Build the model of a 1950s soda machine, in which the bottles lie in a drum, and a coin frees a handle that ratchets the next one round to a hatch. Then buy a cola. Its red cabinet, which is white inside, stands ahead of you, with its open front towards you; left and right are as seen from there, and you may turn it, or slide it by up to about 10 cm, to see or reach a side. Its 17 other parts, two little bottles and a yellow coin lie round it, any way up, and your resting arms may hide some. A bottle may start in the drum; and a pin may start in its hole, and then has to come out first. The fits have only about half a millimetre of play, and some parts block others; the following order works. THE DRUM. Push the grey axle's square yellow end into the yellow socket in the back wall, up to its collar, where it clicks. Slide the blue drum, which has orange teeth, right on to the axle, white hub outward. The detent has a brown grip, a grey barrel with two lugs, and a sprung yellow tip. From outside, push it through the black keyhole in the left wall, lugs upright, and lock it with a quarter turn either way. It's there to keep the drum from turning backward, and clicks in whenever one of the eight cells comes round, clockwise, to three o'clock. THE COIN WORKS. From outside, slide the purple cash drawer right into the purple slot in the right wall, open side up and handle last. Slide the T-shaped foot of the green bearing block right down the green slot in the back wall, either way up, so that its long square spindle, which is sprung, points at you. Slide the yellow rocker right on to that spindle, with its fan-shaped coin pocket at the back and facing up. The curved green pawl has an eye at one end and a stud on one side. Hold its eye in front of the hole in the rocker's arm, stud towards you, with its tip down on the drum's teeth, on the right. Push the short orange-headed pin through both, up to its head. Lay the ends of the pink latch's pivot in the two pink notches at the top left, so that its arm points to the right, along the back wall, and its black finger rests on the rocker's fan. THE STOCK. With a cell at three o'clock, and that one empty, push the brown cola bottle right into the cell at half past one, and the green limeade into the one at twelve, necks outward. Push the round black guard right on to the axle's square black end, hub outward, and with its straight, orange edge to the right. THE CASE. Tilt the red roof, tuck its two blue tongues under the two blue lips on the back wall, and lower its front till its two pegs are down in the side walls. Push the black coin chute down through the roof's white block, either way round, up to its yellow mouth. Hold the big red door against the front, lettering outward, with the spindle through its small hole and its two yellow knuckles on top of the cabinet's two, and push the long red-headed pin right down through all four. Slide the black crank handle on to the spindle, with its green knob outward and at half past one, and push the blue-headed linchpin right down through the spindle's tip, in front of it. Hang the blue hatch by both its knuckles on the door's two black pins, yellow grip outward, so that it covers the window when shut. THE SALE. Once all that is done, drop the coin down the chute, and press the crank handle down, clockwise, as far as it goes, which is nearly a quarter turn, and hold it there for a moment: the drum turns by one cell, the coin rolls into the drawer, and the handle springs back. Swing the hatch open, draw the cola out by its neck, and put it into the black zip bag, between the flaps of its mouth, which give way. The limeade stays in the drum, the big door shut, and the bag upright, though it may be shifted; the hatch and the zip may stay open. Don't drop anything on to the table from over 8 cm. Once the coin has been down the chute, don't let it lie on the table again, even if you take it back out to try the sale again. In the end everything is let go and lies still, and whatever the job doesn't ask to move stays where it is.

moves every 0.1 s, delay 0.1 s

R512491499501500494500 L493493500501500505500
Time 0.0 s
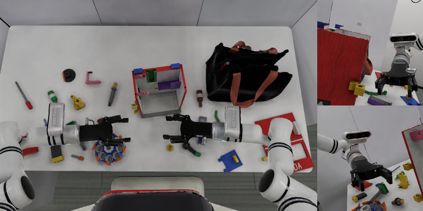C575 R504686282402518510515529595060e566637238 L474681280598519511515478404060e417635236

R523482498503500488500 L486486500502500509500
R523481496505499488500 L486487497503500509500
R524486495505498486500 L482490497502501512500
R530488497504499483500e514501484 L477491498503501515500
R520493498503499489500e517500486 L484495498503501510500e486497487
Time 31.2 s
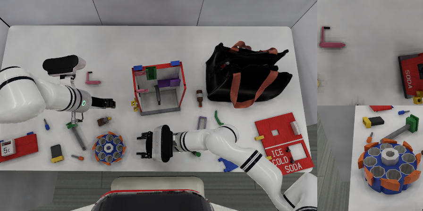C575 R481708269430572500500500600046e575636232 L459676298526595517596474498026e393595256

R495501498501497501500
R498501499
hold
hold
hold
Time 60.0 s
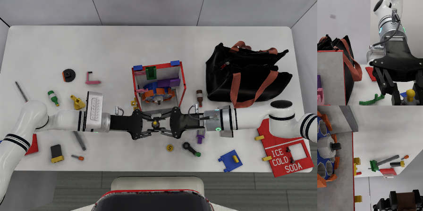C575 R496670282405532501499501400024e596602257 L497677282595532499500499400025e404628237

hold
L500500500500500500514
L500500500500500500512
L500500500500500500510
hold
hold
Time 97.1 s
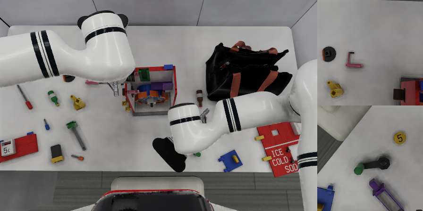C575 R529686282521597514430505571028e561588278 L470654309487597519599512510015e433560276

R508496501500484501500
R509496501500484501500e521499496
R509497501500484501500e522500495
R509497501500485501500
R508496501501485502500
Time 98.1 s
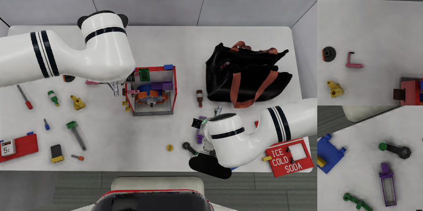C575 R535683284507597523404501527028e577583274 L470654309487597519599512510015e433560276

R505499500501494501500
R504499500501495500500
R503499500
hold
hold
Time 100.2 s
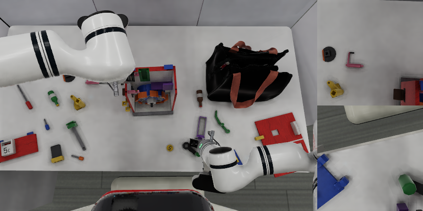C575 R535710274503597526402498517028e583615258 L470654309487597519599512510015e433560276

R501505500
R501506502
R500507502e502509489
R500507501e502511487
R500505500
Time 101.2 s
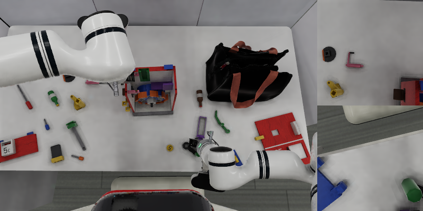C575 R535714274503597526402498518021e584620252 L470654309487597519599512510015e433560276

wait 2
R501501500
R500501500500500500479
R500500500500500500479e501504495
R500500500500500500488e501504495
R500500500500501500488
R499500500500500500488
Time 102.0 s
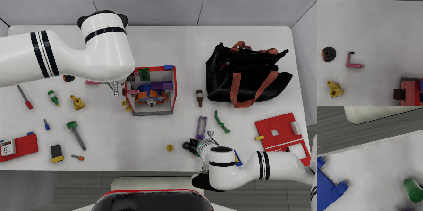C575 R535714274503597526402498518013e584621251 L470654309487597519599512510015e433560276

hold
hold
hold
hold
R500495500
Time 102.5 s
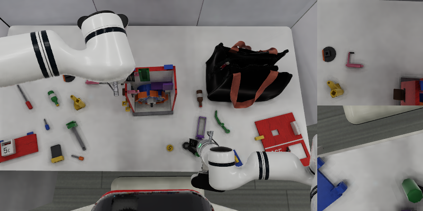C575 R535714274503597526402498518013e585621251 L470654309487597519599512510015e433560276

R499489500
R499484500499506505490
R501482502499512510490
R504487502499514512490
R504493501498514512490
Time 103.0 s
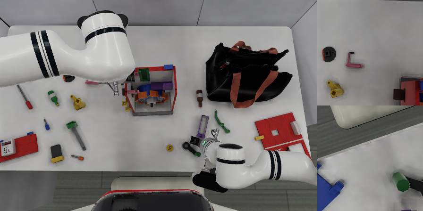C575 R535708275497597525405490529013e589619249 L470654309487597519599512510015e433560276

R504496500497514512490
R503495500497514512490
R503495500496514512490
R503495501496514512490
R504496502496514511490
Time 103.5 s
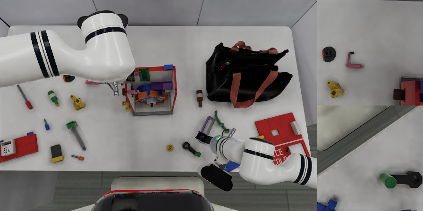C575 R535705275482596522419473552013e600615240 L470654309487597519599512510015e433560276

R505496501495514511490
R504495501495514511490
R504495502495513511490
R503496502494513511490e510487492
R504496503494514510490
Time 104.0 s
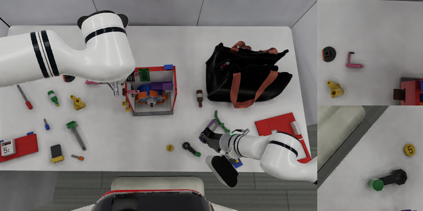C575 R536703276467593519440464572013e606610232 L470654309487597519599512510015e433560276

R504495503494513510490
R503495502493513510490
R503495503492514510490
R502495504493513510490
R503495504492513509490
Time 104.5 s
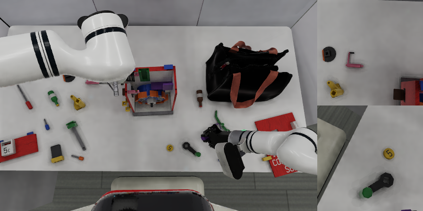C575 R537701276455588516465466587013e610606229 L470654309487597519599512510015e433560276

R503496503492513509490
R503495503492512509490
R503496502491512508490
R503496502490512508490
R502496502490512508490
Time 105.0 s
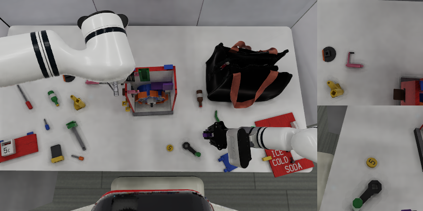C575 R538698278445582514490476597013e610605227 L470654309487597519599512510015e433560276

R501497502490512508490
R500497501490511508490
R501496501489511507490
R501496501489511507490
R500495504490510507490
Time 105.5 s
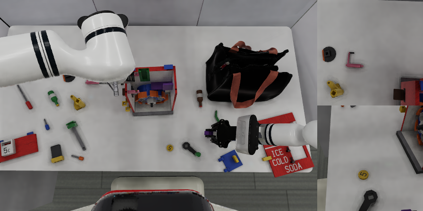C575 R539697279437577512512495599013e610607226 L470654309487597519599512510015e433560276

R500496504490510507490
R500495504488511507490
R500495505487512507490
R500494506487512506490
R500494505487512506490
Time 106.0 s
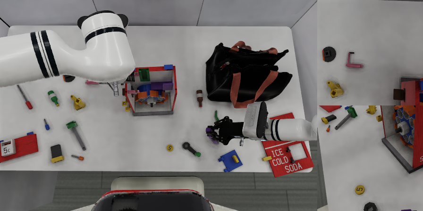C575 R540694281431571510532518593013e608609228 L470654309487597519599512510015e433560276

R499495505488511505490 L513499495500502499500
R499496505489509504490 L523498491501503498500
R499496504492506504490 L526498489501504498500
R500498502495503502490e497505501 L515498493
R499498502496503501490 L512499495500502499500
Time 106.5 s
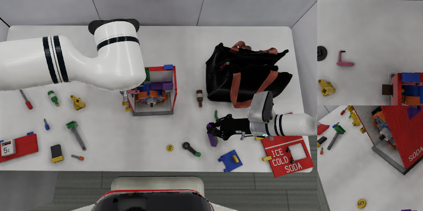C575 R540692283427568508544537582013e607609231 L477653307489597521599510507015e436559276

R499498502496504502490 L513499495
R500499501496503501490 L514500494500501498500
R500499501496503501490 L511500494
R499498501497502501490 L508500495500502499500
R500499501497502501490 L508499496
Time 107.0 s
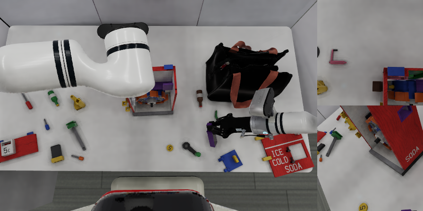C575 R540692284426567508548544576013e607610231 L482653305491597521600508505015e439559276

L508500497
R499499501498502501490 L508500497
R499499501498502501490 L507500496500501499500
L505500497
L503500498
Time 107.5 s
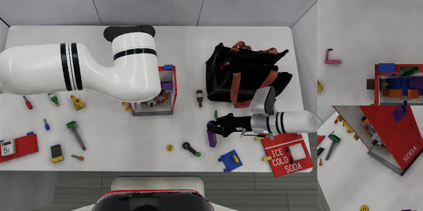C575 R540691285425566508549547573013e606610232 L485653303492597522600507504015e441559275

hold
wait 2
R500499502495504501490 L515500494501502499500
R500497503490507502490 L529502488501504497500
R500497505491507502490 L534503486501505497500
R500497505491507501490 L532505486501505498500
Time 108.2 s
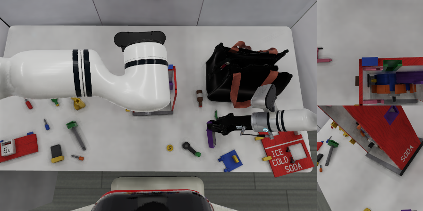C575 R540691286425565507553554565013e606610234 L492653300496597523600504501015e445559275

R501498505490507501490 L533507486501505497500
R501497505491507501490 L533509486501505497500
R501497506490508500490 L532511487501504497500
R501497506489508500490 L532513486502504497500
R501497506492506500490 L525511489501504498500
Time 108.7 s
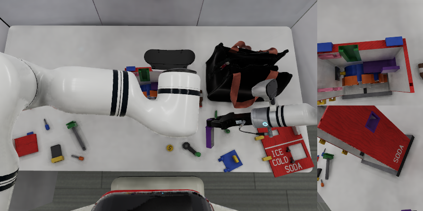C575 R540689288424565505560566546013e605609237 L508657294503597525600499494015e455562274

R501498505493506500490 L524513489501504499500e517515498
R501498505492507500490 L526515490502504498500e520518496
R501498506492507500490 L530519485501505498500
R501498504495504500490 L520513490501503499500
R501498504494505499490 L520514490501503499500
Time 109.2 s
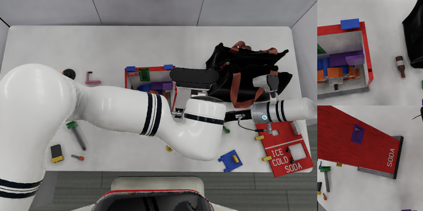C575 R540688290425565504564572529013e605607240 L522664288508596527599495487015e465569272

R501498505491507499490 L524517490501503498500
R501497507492507499490 L524518488501504498500
R501497508490509498490 L520516490501503499500
R501497509488510497490e497498507 L518515492501503499500
R500496511488511497490e497498508 L511509494
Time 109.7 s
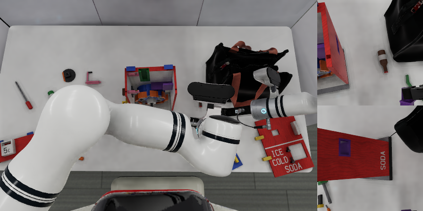C575 R540687293427568503568573505013e604605244 L533671284512595528598492483015e473574268

R498497510488511497490 L503504498
R499498509488511497490
R500497511489511496490
R501497511488512495490
R500496512489512495490
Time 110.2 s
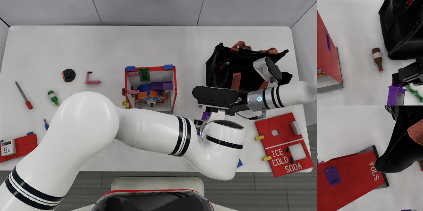C575 R539686297431573502570567473013e602602249 L535673283513595528598492481015e475576267

R499496512490512495490
R500497512489512494490
R500497512489512494490
R499497513490513494490
R500497513491514493490
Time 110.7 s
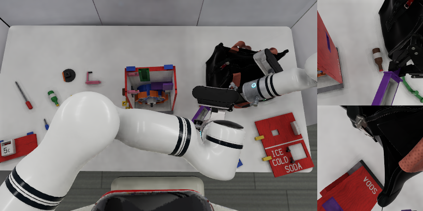C575 R538684302439579500565550443013e600597255 L535673283513595528598492481015e475576267

R500497513491513493490
R499496513491513493490
R499497513491514493490 Le502494498
R498497513492514492490e489493512 Le502494498
R499497514493514492490 L501498498
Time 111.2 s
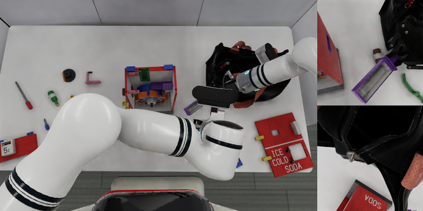C575 R538683308449586500551530419013e595591262 L535673283513595528598493481015e475575267

R497497511493512493490 L500499499
R498498510494512493490
R499498510495512493490
R499498510495512494490
R498497511495512494490
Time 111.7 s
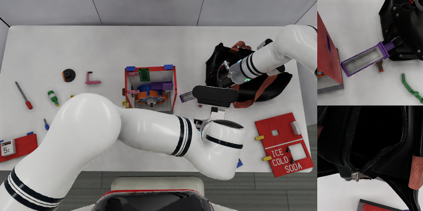C575 R537682313461592500531513406013e589587268 L535673283513595528598492481015e475574267

R498498509495511494490
R498498506498507496490
R499499505498506496490
R500499506498507496490
R499498508498508496490
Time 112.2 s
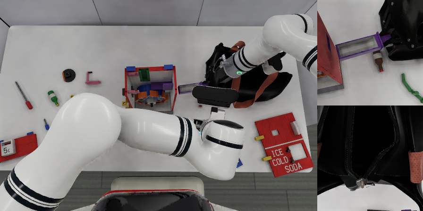C575 R537681316468595499515504401013e583585271 L535673283513595528598492481015e475574267

R499499504498505497490
R499500504498504497490 Le503495498
R500500504498506497490 Le503495498
R500499503499504498490
hold
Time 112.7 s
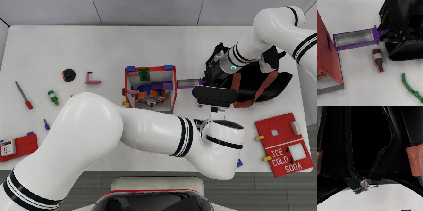C575 R536681318473596499504500400013e578584274 L535673283513595528598492481015e476573266

hold
hold
hold
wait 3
R498501500501500500490
R496501501501499499490
